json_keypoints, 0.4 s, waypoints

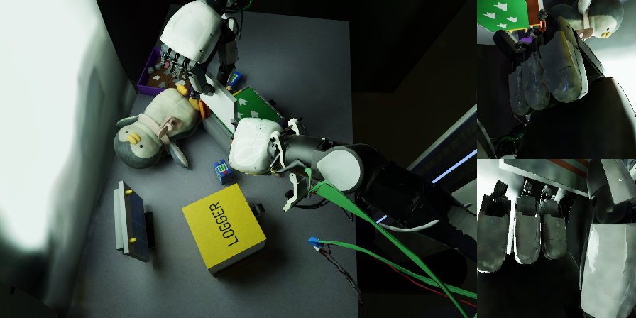R 509 -6 219, -46 54 -71, -76 -64 1, 8, tips 42 90 66, 45 56 70, 24 75 5, 38 73 -10, 51 70 -25. L 391 72 157, -32 -81 -49, 94 -22 -26, 31, tips 35 -97 75, 37 -41 78, 22 -73 12, 37 -72 -1, 51 -71 -14. Camera 461 380 678, 1 -46 -89, -100 -2 0
{"right": {"points": [564.7, -70.3, 303.6, 520.1, 3.2, 218.8, 498.7, -14.8, 219.0], "thumb": [41.7, 89.5, 65.6], "index": [44.7, 55.8, 69.9], "middle": [24.2, 75.0, 4.9], "ring": [38.0, 72.6, -9.8], "little": [50.8, 69.5, -25.2]}, "left": {"points": [429.6, 169.3, 216.3, 414.4, 66.7, 150.8, 366.8, 77.8, 164.0], "thumb": [34.6, -97.2, 75.0], "index": [36.9, -40.9, 77.5], "middle": [22.0, -72.9, 12.2], "ring": [37.0, -72.0, -0.6], "little": [51.4, -70.6, -13.7]}}

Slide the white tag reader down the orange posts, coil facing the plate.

{"right": {"points": [564.8, -71.0, 303.4, 517.2, 0.1, 218.6, 501.9, -12.8, 218.8], "thumb": [41.7, 89.6, 65.6], "little": [50.8, 69.5, -25.3]}, "left": {"points": [427.3, 169.2, 214.4, 404.4, 87.4, 124.4, 352.4, 117.9, 130.2], "thumb": [34.5, -98.3, 75.3], "index": [36.8, -39.5, 77.9]}}
